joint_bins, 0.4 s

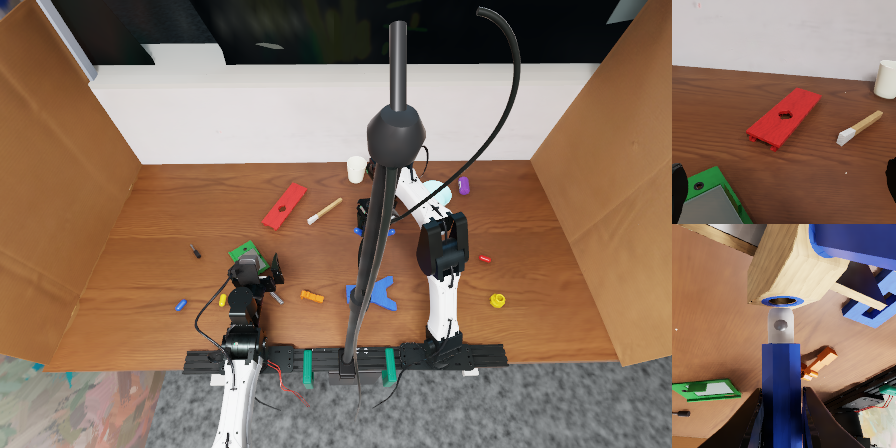R joints 21 120 110 -85 -26 80, 336 -55 156, -23 40 -89, -88 -47 1, 17. L joints -3 0 1 -7 1 -8, 242 240 172, 99 -4 -10, -3 -99 13, 91. Camera -184 42 995, 55 -2 -84, -2 -100 1

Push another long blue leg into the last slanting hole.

126 128 125 131 128 126 6 128 128 128 128 128 128 255
